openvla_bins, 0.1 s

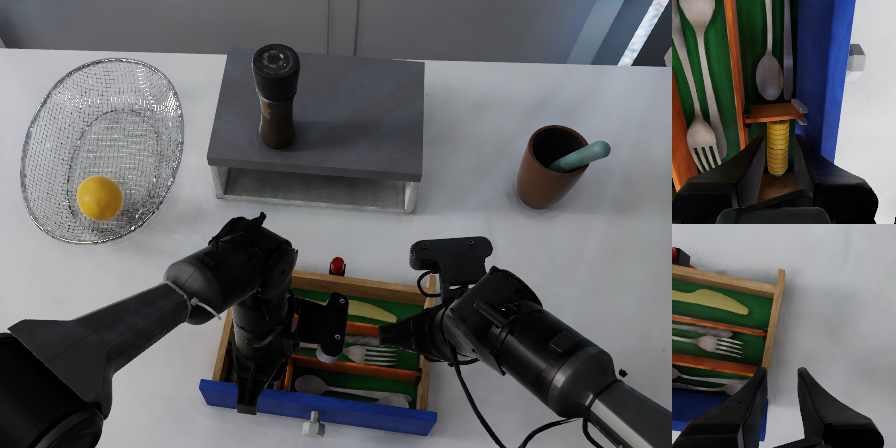R 128 126 781, 1 24 97, 100 -5 0, 25. L -82 175 823, -3 65 76, -14 75 -65, 26. Camera 861, 3 -48 -87

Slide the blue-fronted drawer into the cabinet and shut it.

127 129 130 126 130 133 62 128 124 123 132 130 125 66
